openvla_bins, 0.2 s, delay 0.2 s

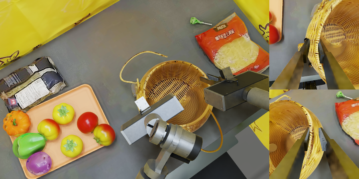R 217 -35 1019, -43 -26 86, 88 -33 34, 17. L 38 63 995, -3 -8 100, 83 -55 -2, 16. Camera 1116, 0 -25 -97

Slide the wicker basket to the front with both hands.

136 132 127 128 128 128 0 136 133 126 128 128 128 0
